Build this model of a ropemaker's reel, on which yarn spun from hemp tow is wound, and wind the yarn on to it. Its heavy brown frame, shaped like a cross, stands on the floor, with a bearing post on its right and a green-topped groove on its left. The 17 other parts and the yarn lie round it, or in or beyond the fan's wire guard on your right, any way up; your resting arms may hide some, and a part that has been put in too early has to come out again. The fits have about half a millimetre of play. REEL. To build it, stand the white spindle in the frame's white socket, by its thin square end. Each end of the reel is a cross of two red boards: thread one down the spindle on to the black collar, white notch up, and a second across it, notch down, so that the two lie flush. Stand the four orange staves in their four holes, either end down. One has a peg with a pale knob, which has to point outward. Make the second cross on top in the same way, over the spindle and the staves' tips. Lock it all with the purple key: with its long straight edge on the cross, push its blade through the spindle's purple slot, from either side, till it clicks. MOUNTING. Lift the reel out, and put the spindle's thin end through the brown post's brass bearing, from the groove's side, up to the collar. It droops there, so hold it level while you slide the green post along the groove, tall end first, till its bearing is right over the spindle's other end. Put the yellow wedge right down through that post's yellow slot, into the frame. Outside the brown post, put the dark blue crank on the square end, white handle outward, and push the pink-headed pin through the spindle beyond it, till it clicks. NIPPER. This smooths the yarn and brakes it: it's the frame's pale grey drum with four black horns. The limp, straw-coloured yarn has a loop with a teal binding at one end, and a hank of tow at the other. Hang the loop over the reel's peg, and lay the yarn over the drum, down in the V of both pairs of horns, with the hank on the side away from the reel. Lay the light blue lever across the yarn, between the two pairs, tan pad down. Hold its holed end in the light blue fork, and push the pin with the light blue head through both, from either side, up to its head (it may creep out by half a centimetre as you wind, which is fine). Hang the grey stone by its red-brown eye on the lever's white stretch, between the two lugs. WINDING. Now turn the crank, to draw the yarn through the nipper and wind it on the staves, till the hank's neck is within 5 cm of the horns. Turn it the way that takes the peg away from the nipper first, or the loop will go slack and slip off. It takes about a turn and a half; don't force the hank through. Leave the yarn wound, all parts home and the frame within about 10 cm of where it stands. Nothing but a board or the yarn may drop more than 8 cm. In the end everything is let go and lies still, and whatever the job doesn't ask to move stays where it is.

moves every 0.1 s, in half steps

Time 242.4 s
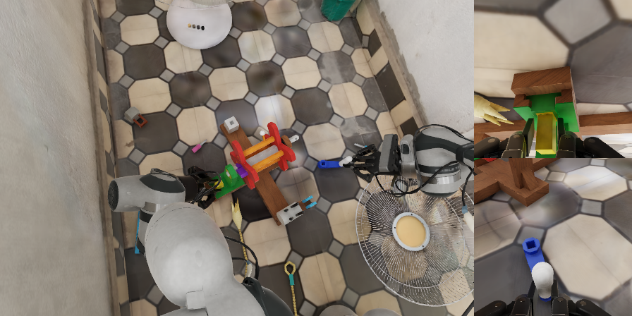C571 R614741325431570520530501595019e642604236 L504735301566571522469499595029e500594222

R502504502500500498514
R502504502500500498510
R502504502500500500510
hold
